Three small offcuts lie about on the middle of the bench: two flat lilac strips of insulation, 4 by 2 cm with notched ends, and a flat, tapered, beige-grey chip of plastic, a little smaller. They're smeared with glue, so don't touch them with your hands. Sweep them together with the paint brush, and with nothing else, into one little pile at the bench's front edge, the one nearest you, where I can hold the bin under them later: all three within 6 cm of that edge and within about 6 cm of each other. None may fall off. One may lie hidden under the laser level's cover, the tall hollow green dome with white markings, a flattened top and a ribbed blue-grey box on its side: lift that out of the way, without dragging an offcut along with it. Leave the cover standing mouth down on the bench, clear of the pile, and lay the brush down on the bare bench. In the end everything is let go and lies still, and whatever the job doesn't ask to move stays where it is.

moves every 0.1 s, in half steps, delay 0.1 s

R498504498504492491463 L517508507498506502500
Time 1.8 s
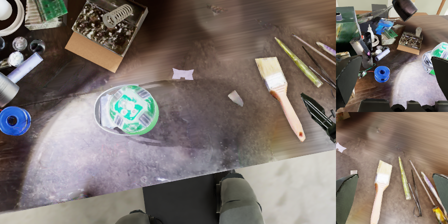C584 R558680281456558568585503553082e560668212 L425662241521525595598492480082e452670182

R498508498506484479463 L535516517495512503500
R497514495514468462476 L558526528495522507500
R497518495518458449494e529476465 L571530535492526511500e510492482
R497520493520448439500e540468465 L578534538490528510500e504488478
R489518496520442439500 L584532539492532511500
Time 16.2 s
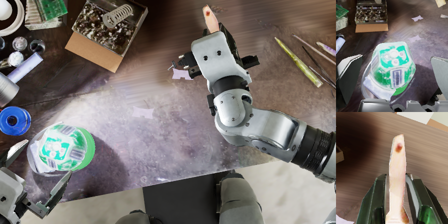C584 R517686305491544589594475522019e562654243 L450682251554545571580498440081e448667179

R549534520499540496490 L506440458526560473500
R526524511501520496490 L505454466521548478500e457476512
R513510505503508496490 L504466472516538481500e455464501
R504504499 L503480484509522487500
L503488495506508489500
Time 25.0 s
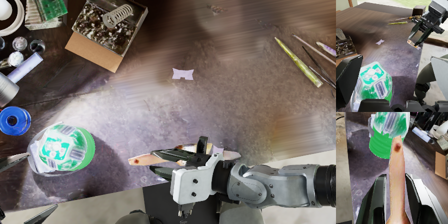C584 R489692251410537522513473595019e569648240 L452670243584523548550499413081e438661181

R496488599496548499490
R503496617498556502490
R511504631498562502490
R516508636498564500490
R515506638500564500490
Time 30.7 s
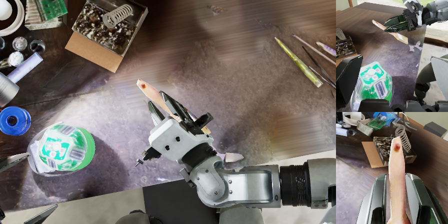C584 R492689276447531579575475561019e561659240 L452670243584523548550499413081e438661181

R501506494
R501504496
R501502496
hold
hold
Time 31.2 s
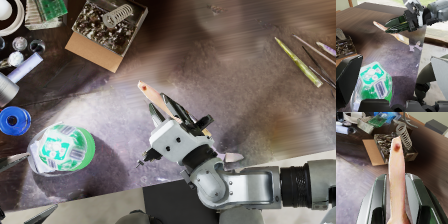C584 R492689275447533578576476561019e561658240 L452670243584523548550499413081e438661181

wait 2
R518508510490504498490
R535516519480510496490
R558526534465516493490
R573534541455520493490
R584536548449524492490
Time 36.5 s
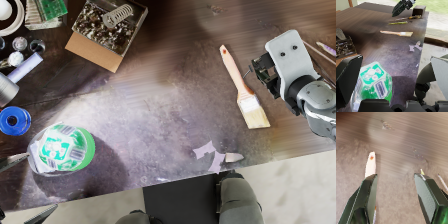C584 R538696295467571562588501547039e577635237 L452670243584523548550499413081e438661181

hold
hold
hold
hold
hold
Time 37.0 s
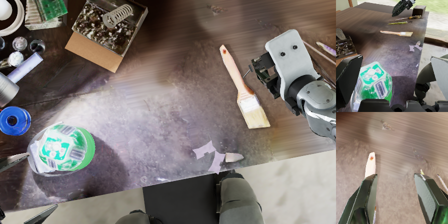C584 R538696295467571562588501547039e577635237 L452670243584523548550499413081e438661181

hold
hold
hold
hold
hold
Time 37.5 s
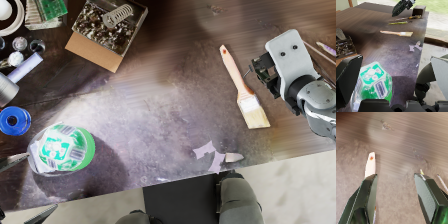C584 R538696295467571562588501547039e577635237 L452670243584523548550499413081e438661181

done
